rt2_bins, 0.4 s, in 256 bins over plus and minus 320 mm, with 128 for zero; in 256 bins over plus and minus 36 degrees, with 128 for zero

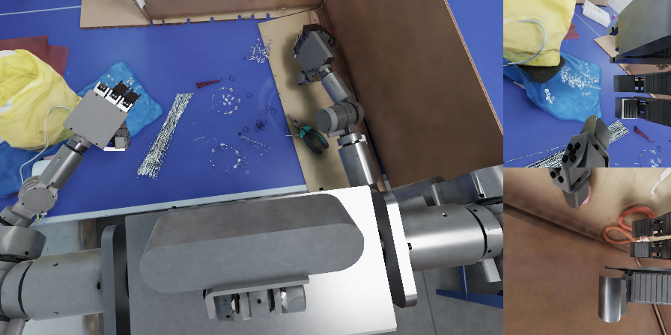R 558 -299 53, 29 -68 -68, -95 -9 -31, 72, tips -58 -52 145, -81 -137 145, -56 -154 142, -5 -90 64. L 381 310 169, 21 13 -97, 95 -25 17, 22, tips -57 92 119, -57 117 115, -34 140 123, -11 105 32. Camera 65 -2 910, 17 -2 -99, -12 -99 0

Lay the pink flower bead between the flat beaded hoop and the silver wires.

0 122 134 128 128 128 128 100 128 128 128 128 128 128 128 128 128 128 128 128 128 128 128 128 128 128 209 128 128 128 128 128 128 128 128 128 128 128 128
